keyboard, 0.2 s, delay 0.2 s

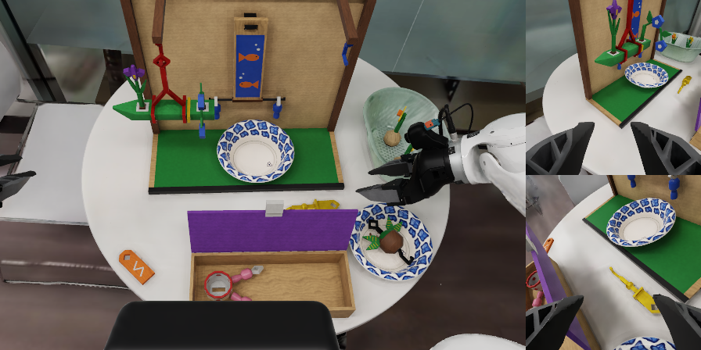R 237 670 419, -74 63 25, 53 31 79, 58. L -336 576 366, 58 47 67, 76 0 -65, 30. Camera 847, 5 84 54, 100 -6 0

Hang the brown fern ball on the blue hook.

R> d15 f9 s6 k1 e1 l4 z6
